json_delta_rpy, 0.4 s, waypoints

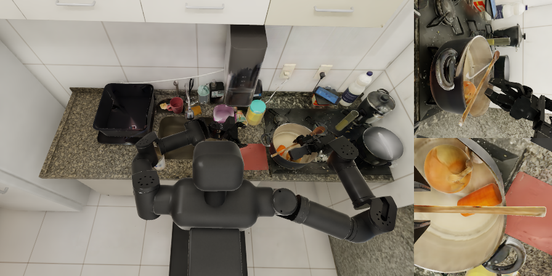R 353 -451 194, 41 10 -91, 80 43 41, 36. L 408 -200 180, -1 -97 -26, -100 1 0, 107. Camera -169 31 1222, 48 0 -88, 2 -100 1

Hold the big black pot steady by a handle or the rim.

{"right": {"position": {"x": -11.5, "y": -55.8, "z": 71.7}, "rotation": {"roll": -0.2, "pitch": -1.2, "yaw": -0.9}, "grip": 0.56}, "left": {"position": {"x": -0.1, "y": 0.0, "z": -0.1}, "rotation": {"roll": 0.0, "pitch": -0.1, "yaw": 0.0}}}
